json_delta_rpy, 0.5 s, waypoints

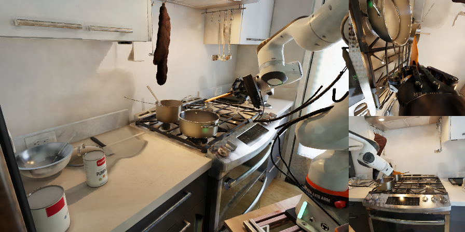R 529 41 247, 82 38 -44, 35 28 89, 6. Camera -367 687 481, 89 -33 -33, -34 -94 1

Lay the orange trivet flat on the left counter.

{"arm": {"position": {"x": -73.1, "y": 191.0, "z": 31.1}, "rotation": {"roll": -0.8, "pitch": 4.1, "yaw": 16.3}, "grip": 0.00}}
